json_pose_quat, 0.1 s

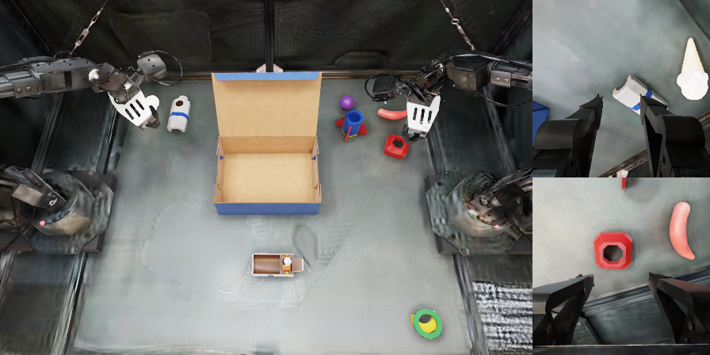R 196 -345 81, 0 -1 -100, 95 -32 0, 60. L 214 285 101, 20 -24 -95, 78 63 0, 35. Camera -295 -15 828, 43 2 -90, 1 -100 -2
{"right": {"position": [0.196, -0.345, 0.081], "rotation": [0.003, 0.812, 0.584, -0.003], "gripper": 0.060}, "left": {"position": [0.214, 0.285, 0.101], "rotation": [0.142, 0.425, 0.891, -0.068], "gripper": 0.035}}

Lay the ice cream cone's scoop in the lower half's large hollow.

{"right": {"rotation": [0.003, 0.812, 0.583, -0.004]}, "left": {"position": [0.239, 0.308, 0.093], "rotation": [0.093, 0.387, 0.916, -0.041], "gripper": 0.036}}
